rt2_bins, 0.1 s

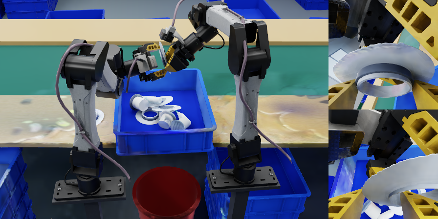R 317 -32 245, -4 76 -65, 100 -1 -7, 44. L 353 -14 245, 27 -95 11, -56 -25 -79, 66. Camera -766 83 857, 80 -8 -59, -9 -100 0

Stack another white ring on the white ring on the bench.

0 128 124 131 128 128 129 134 126 133 126 128 133 127 82
